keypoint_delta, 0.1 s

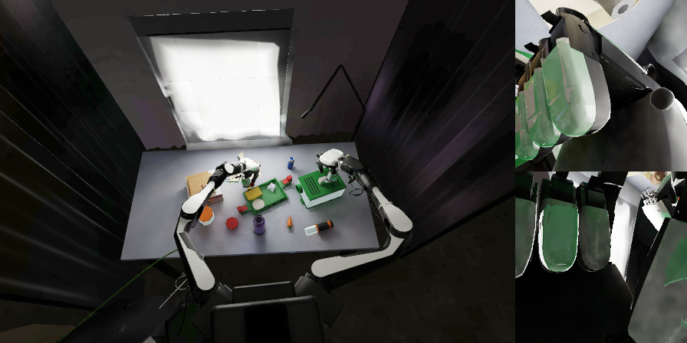R 283 1113 635, -63 72 -29, 34 -7 -94, 34, tips 47 101 70, 48 42 73, 23 73 8, 36 71 -7, 49 71 -22. L -65 1239 659, 38 79 -49, 53 25 81, 19, tips 28 -95 74, 28 -48 77, 18 -73 13, 35 -70 1, 50 -70 -13. Camera 1280, -2 86 51, 100 2 0

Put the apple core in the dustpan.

R500500500498500506502499495t500499500i500500500 L512484497470511499488522530t500500500i500500500
